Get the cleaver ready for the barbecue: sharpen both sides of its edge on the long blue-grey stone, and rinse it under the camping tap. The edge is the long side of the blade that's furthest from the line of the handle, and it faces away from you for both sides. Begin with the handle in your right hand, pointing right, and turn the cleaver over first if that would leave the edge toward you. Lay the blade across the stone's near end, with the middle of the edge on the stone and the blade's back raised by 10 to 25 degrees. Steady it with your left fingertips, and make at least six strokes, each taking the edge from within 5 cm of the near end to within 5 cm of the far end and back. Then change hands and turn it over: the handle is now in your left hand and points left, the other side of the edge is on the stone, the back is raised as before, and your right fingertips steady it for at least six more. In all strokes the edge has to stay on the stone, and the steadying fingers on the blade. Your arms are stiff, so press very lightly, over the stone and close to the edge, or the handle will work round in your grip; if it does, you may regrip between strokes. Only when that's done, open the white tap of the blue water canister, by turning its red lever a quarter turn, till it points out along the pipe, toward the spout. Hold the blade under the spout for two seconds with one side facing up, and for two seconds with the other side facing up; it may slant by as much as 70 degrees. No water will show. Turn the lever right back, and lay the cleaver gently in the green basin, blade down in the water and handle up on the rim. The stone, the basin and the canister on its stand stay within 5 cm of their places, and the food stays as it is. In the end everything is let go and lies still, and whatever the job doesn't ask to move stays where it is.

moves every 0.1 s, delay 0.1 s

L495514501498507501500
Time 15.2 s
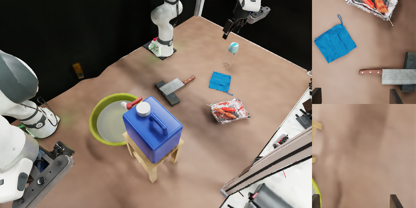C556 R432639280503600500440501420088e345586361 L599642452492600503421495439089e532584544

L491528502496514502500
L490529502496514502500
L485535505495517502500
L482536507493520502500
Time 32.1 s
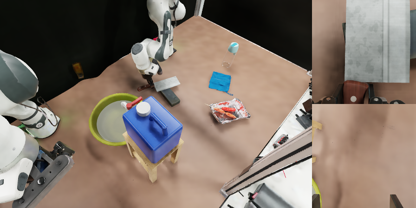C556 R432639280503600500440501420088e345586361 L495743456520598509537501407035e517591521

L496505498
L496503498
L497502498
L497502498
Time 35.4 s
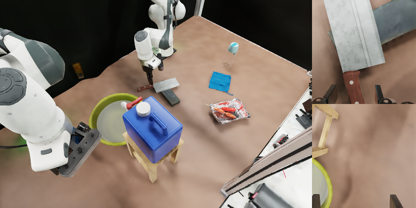C556 R442643297498600502449500414088e347586364 L495726451511599502509501400053e517585537

R496504538499496504500 L508493500500518507495
R496504541499495504493 L509492499499519507495
R495504543499494504493 L509492499498520507495
R494504539499495504495 L508492499498518506495
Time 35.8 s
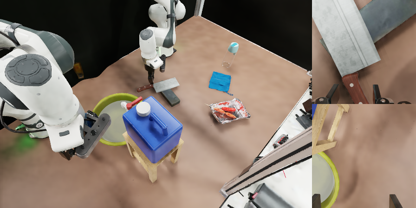C556 R445645308495600502455500411084e346586367 L497725451505600500490500400046e517585540

R494505542499495504500 L509492500498519506500
R495505545499494504500 L509492500497521507500
R494505540499495503500 L508493500497519506500
R494505542500495503495 L509493501497519506491
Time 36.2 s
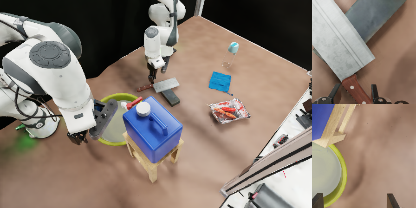C556 R447647321492600502462499407082e345585370 L499724450500600497472497404043e518584542

R494506544500495503495 L508492501496520506491
R493505540500495502500 L506492501497519506494
R494506544501495502500 L506492501496520506495
R495507546502494502500 L506492501496521506495
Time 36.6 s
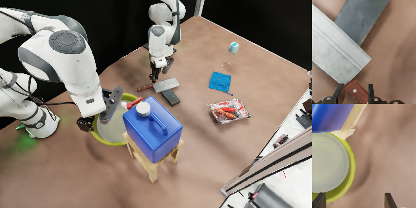C556 R448649332489599501469498405077e344585373 L502722449494600495456493411034e519584544

R495506542502495501500 L504493502496519506500
R495508544502495501493 L504493502495519506500
R495509546502495501493 L503493502494520506500
R495508541502495501495 L502494502495519506500
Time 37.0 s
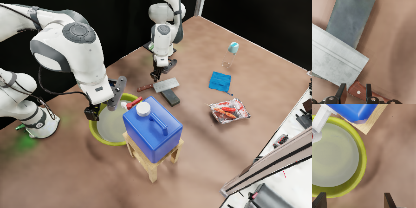C556 R448651344487599502476499403073e343585375 L504721449489599493440487421029e519584546

R497510543502495501500 L503493503494520506492
R498511544502494500500 L504493503494521506492
R498510539502495500500 L503493503494518505493
R499512541502495500494 L503493503494519505500
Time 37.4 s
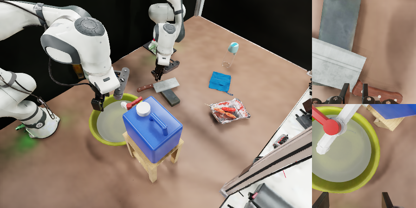C556 R449654356485599503484501401070e342585377 L506720449483598491427481434021e520583548

R501514542502495499494 L502493504493520506500
R501513537502496499495 L501494504494518506500
R502516539503495499500 L502494505493519506492
R503517541503495499500 L502493505493521506492
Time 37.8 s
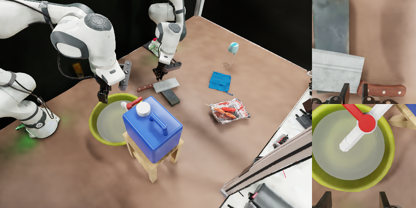C556 R449657368483599504491502400064e342585378 L508719449478597489418475449020e521583549

R504516536503495499500 L500493505493518506493
R505518538503495500495 L500493506493519506495
R506521540503494500495 L499493507493521507495
R507519535503495500500 L498493507494519506500
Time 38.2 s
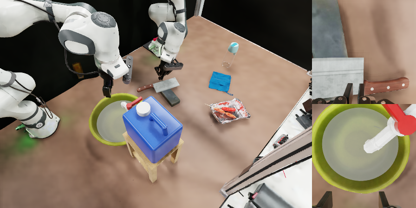C556 R450662378483598504498504400061e343585379 L510719450472595486411469466009e523583551

R508522538503495500500 L498492507493519507500
R508523539503495500500 L498492507492520507500
R507521535503496499500 L497492506492518507500
R507523537503496499495 L497492507492519507493
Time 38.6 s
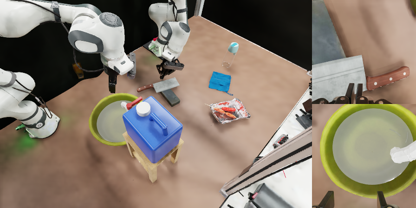C556 R452667389481598505506506400059e346585379 L512718451467593486408465484007e524583552

R508524539503495499495 L497492507491520507493
R507521534503496500500 L496493507492518506495
R507524536502496500500 L497493507491518507500
R508526536502496499500 L496493507490520507500
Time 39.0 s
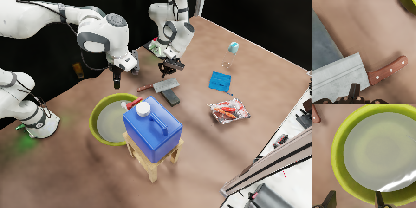C556 R453673399481598506512508401054e349586379 L514718453461591486408461503000e525583553

R507523531502496499500 L496492506491517507500
R507525532501496499500 L496492506490518507500
R507527533500495499500 L496492507489519507500
R507523527499496498500 L495492506490517507500
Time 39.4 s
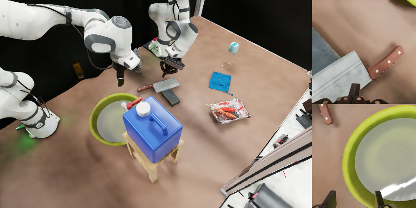C556 R455680409481598507518511402054e353587379 L515718454456589486411459522000e527583553

R506526529498495498500 L496493507489518507500
R507528531498495497500 L496493507487519508500
R506523525498496498500 L495493506489516507500
R505526528498496497500 L495493506488517507500
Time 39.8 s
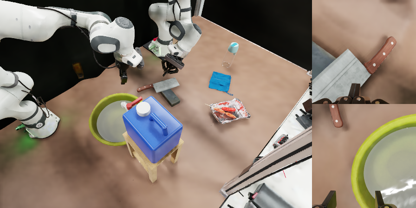C556 R456687419481598506524511403054e358589379 L516717457450586486418459541000e528583554

R505527530497496496500 L495493506487519507500
R505523524497497496500 L495492505488516507500
R503523526497496496500 L496493505488516507500
R503522524496497496500 L495494505488515507500
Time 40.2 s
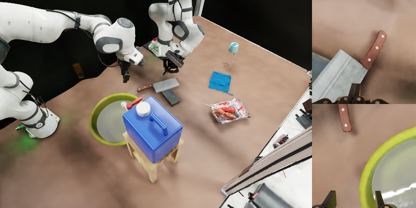C556 R456694427483598504529509405054e362591380 L516717459445582487428461557000e529583554

R503521523496497496500 L495494504489515507500
R502516517497498497500 L495495502491511506500
R502514515497498497500 L496495501492509505500
R503511511497499497500 L496496500493508505500
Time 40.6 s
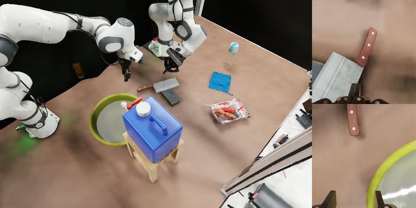C556 R456699434485599501533506406054e366592381 L516717461440579487437464569000e530583554

R503510511497499496500 L496496500493508505500
R502509511498499496500 L496496500494507505500
R502508510498499497500 L496497499494506505500
R502508508498500497500 L497497499495505505500
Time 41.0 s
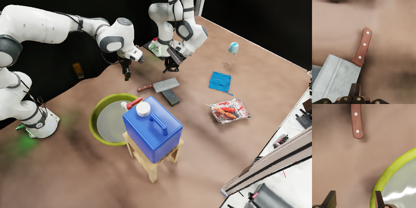C556 R456702437487599499535503406054e367593381 L516716462438578488443467575000e530583554

R502508507498500497500 L497498498495505504500
R502508508498500497500 L497498498495505504500
R502507506498500497500 L497498498496504504500
R502505504498500498500 L497498497497503504500
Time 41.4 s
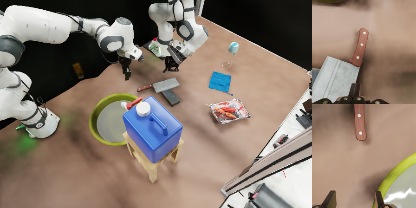C556 R456703440488599498536502407054e368594382 L516716463437577488447469579000e531583554

R502503502 L497498497498502504500
R502502500 L497498496498501503500
R503501500 L498498495498501503500
R503501500 L499499495498501503500
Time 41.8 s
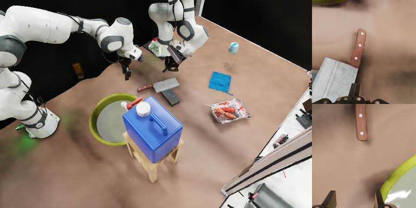C556 R456704440488599497536501407054e369594382 L515716463436576488449469580000e531583554

R502501501 L500499496
R501501501 L502499497
L503499497
L502499498
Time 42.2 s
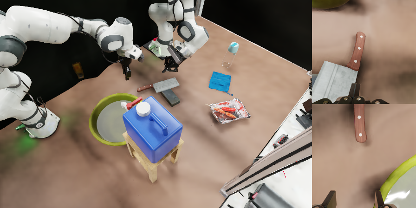C556 R456704440490599496536500407054e369594382 L515716463434574487450469581000e531583553

hold
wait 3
R501502500e500500500
R503506503502501501500e505503502
R507513506504501503500e512507505
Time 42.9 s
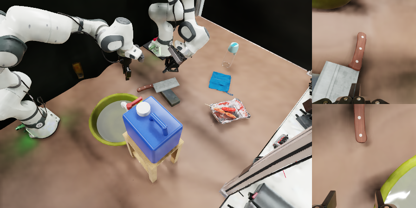C556 R457704441490599496535500406054e369594383 L516716462434574487450469581000e531583552

R512521509505502505500e520513510
R517530514507503507500e528519516
R522537518508502508500e534526523
R527543519507501508500e536531530
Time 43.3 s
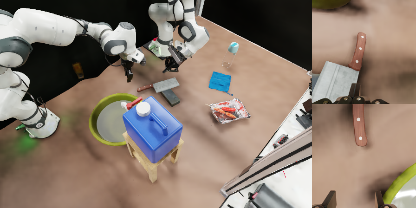C556 R459711442487599499532503405054e373597385 L515716462434574487450469581000e531583552

R531547518506501507500e536536537
R534548517503500504500e532538544
R537546516501498501500e526540549
R539539515499497498500e519539552
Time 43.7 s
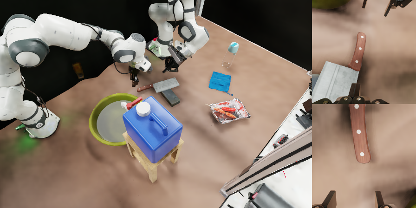C556 R465725444481598503528508404054e382605394 L515716462434574487450469581000e531583552

R539530516498495496500e512538553
R539520516497494494500e506535550
R536511517497493493500e502530544
R532504516498493494500e499525536
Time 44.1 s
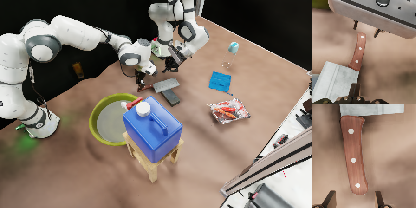C556 R474736447485599498530503405054e385614407 L515716462434574487450469581000e531583552

R524500513499494495500e499519526
R517497510500496497500e500513516
R512496507501497499500
R509495505502497500500
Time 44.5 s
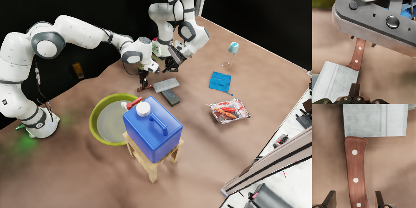C556 R479737449490599494533498406054e385619415 L515716462434574487450469581000e531583552

R507495504503498500500
R505495505503498501500
R504495505503498501500
R503496505502498501500
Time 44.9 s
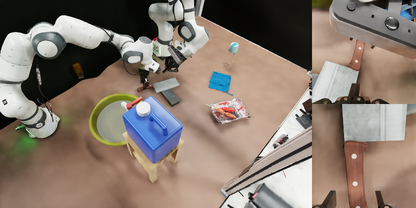C556 R481737450490599495534499406054e385620415 L515716462434574487450469581000e531583552

R500498503
R498499502
R498500501
hold
